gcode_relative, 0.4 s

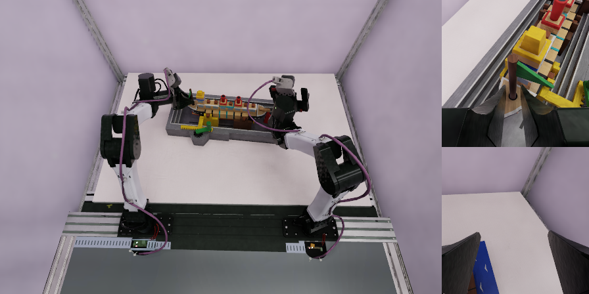R 469 -264 214, 88 -47 3, -44 -82 36, 85. L 501 161 137, 38 -90 -20, -92 -40 4, 17. Camera -168 6 935, 48 2 -88, 2 -100 -2

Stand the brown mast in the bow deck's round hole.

T1 G91 G1 X0.0 Y0.0 Z0.0 A0.0 B0.0 C0.0 S85.9
T2 G91 G1 X-2.1 Y4.6 Z0.9 A0.1 B0.3 C0.4 S29.6
